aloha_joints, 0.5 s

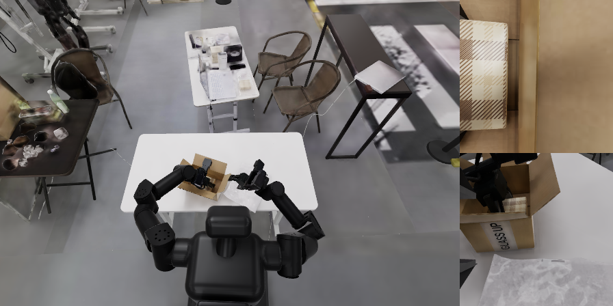R joints -27 -32 34 -115 -140 18 -73, 430 -19 172, 27 59 -76, -31 -69 -65, 66. L joints -63 39 -77 -81 110 55 44, 495 163 9, 25 -8 -97, -30 -95 0, 92. Camera -178 -25 1359, 56 3 -83, 4 -100 -1
[-1.101, 0.678, -1.342, -1.406, 1.921, 0.968, 0.773, 0.87, -0.478, -0.560, 0.586, -2.007, -2.449, 0.322, -1.274, 0.61]

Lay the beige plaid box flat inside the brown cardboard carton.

[-1.116, 0.690, -1.331, -1.428, 1.966, 0.988, 0.812, 1.00, -0.478, -0.561, 0.586, -2.007, -2.447, 0.321, -1.275, 0.12]
